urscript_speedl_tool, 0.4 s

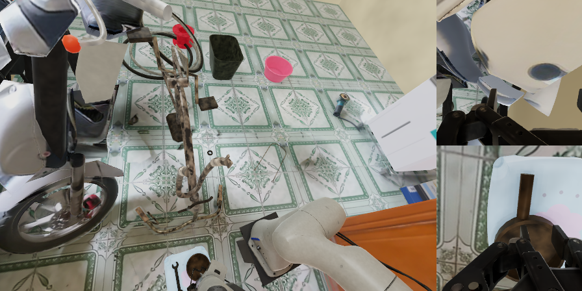R 120 1002 -101, -1 100 2, -95 -1 -31, 32. L -786 389 -22, -16 89 43, -94 0 -35, 87. Camera 1218, 16 86 49, 98 -19 0

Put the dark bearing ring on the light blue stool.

speedl(in_tool([-0.128, -0.023, -0.249, 0.08, 0.01, -0.08]), a=5) # right
rq_move(165) # right
speedl(in_tool([0.000, 0.000, 0.000, 0.00, 0.00, 0.00]), a=5) # left
rq_move(1) # left
